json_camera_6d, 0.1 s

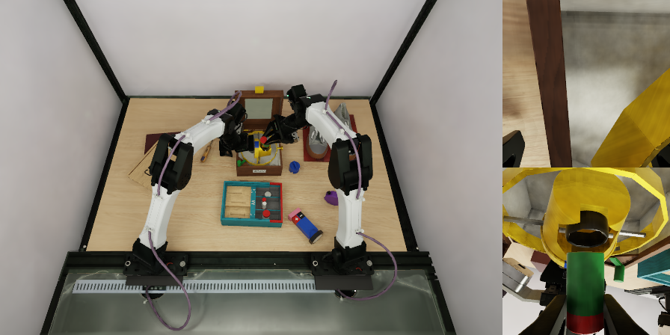R 58 -103 1006, -69 38 62, 23 92 -31, 25. L -38 -61 1097, 31 40 86, 95 -16 -26, 89. Camera 961, 1 -50 -86
{"right": {"position": [0.058, -0.103, 1.006], "rotation": [0.689, 0.071, 0.721, 0.234, 0.920, -0.314], "gripper": 0.025}, "left": {"position": [-0.038, -0.061, 1.097], "rotation": [-0.031, -0.902, 0.430, 0.952, -0.158, -0.263], "gripper": 0.089}}

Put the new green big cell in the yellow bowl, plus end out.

{"right": {"position": [0.058, -0.101, 1.012], "rotation": [0.691, 0.078, 0.718, 0.233, 0.917, -0.324], "gripper": 0.000}, "left": {"position": [-0.038, -0.061, 1.097], "rotation": [-0.032, -0.902, 0.430, 0.952, -0.159, -0.263], "gripper": 0.089}}
